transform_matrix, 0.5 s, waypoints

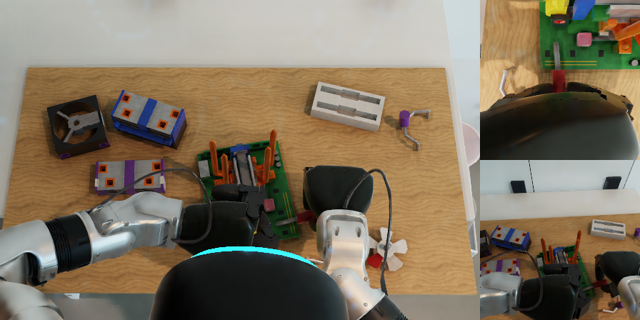R 268 -76 32, -7 23 -97, 96 27 -1, 12, tips -29 76 133, -27 94 125, -56 40 57. L 246 8 84, 66 -38 -65, -50 -87 1, 12, tips -1 73 129, 3 91 131, 43 42 57. Camera 0 0 859, 38 4 -92, 9 -100 -1
right matrix: -0.255 0.964 -0.074 0.268 0.936 0.265 0.231 -0.076 0.242 -0.010 -0.970 0.032; gripper: 0.012; thumb: -0.029 0.076 0.133; index: -0.027 0.094 0.125; middle: -0.056 0.040 0.057
left matrix: 0.563 -0.500 0.659 0.246 -0.319 -0.866 -0.384 0.008 0.763 0.006 -0.647 0.084; gripper: 0.012; thumb: -0.001 0.073 0.129; index: 0.003 0.091 0.131; middle: 0.043 0.042 0.057

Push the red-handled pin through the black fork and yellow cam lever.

right matrix: -0.258 0.964 -0.064 0.268 0.933 0.265 0.244 -0.065 0.252 0.003 -0.968 0.036; gripper: 0.000; thumb: -0.029 0.075 0.133
left matrix: 0.563 -0.500 0.659 0.246 -0.319 -0.866 -0.385 0.008 0.763 0.007 -0.647 0.084; gripper: 0.000; thumb: 0.000 0.073 0.129; index: 0.003 0.092 0.132
